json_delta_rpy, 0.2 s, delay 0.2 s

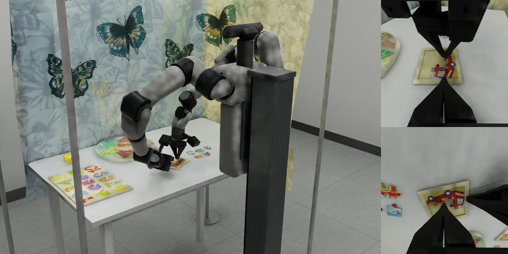R 302 66 29, -2 9 -100, -16 98 9, 0. L 281 126 16, 31 -79 -53, -94 -35 -3, 0. Camera -1113 1165 818, 72 -60 -34, -64 -77 0

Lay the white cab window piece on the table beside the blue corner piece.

{"right": {"position": {"x": -2.1, "y": 9.8, "z": -1.8}, "rotation": {"roll": 1.0, "pitch": 0.1, "yaw": 3.3}}, "left": {"position": {"x": 0.7, "y": -0.1, "z": 0.6}, "rotation": {"roll": 0.1, "pitch": -0.1, "yaw": 0.2}}}
